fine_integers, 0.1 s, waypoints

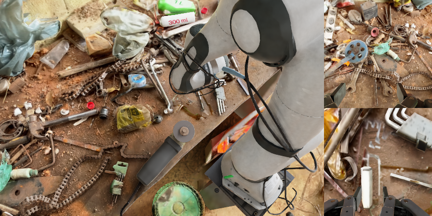R 372 -431 25, 0 0 -100, -97 25 0, 41. L 345 384 396, 46 0 -89, 4 -100 2, 89. Camera 69 9 970, 30 -28 -91, -68 -73 0
37157,-43063,2493,-19175,24866,-60,4084,34496,38370,39642,30361,713,7461,8886

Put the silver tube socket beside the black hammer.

37841,-43343,1637,-19196,24857,-87,4107,34498,38370,39645,30361,714,7462,8888
